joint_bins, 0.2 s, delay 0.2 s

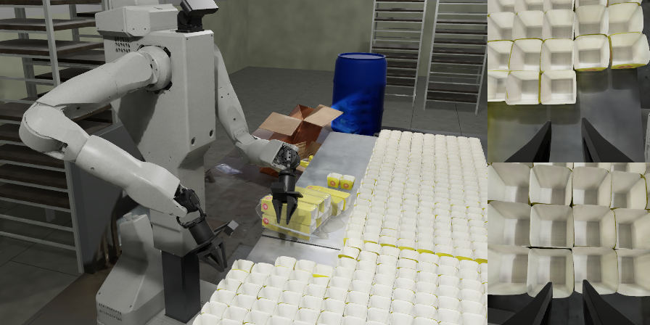R joints -24 -81 60 109 -83 -23 -21, 500 -433 117, 57 3 -82, 19 -98 9, 25. L joints 25 6 -41 -89 -32 48 64, 562 -165 163, 19 -55 -81, -98 -19 -10, 25. Torso joints -240. Base. Camera 1169 -1452 880, -48 81 -34, 86 51 0

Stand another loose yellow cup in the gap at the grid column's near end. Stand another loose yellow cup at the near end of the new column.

done
